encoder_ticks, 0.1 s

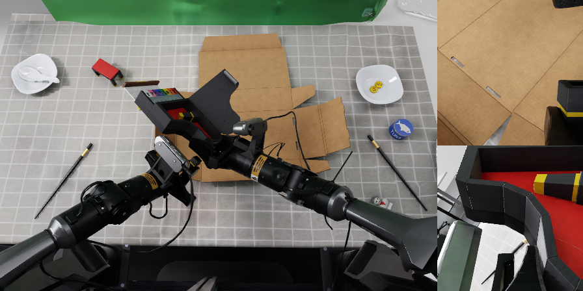R joints 49 83 -39 -21 -27 65, 245 48 205, 48 84 -26, 48 -50 -72, 55. L joints -47 62 -29 -10 13 10, 206 80 134, 49 -55 -68, -73 -68 2, 13. Camera 2 2 856, 34 2 -94, 2 -100 -2
2608,2988,1606,1804,1743,2782,55,1515,2753,1716,1939,2201,2163,13

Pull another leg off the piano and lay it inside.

2608,2988,1606,1804,1743,2782,40,1515,2748,1715,1934,2208,2167,0
